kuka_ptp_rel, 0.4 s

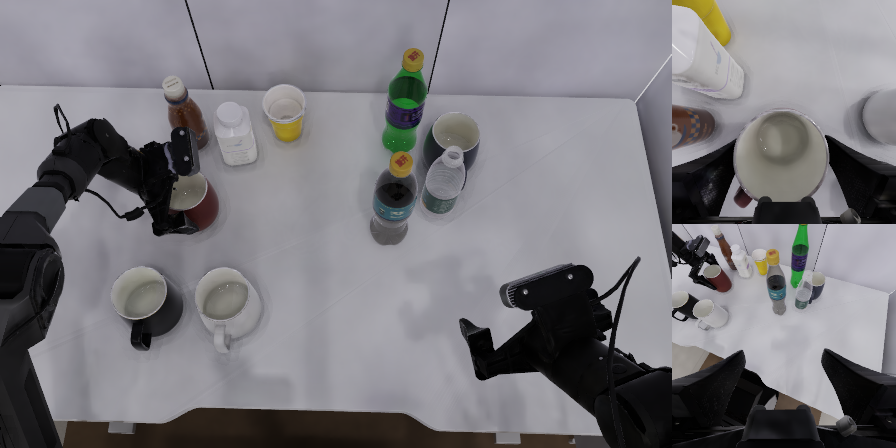R joints 24 47 -47 1 55 -1, 208 -218 277, 58 27 -77, 39 -92 -2, 98. L joints 0 125 -90 -27 56 90, 444 230 54, 9 -37 -92, -96 -27 1, 99. Camera 17 -29 947, 40 1 -92, 4 -100 0

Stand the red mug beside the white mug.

R: GRIP(99.8)
L: PTP_REL {A1 0.06, A2 -0.15, A3 0.39, A4 -0.30, A5 -0.19, A6 0.82}
L: GRIP(58.5)
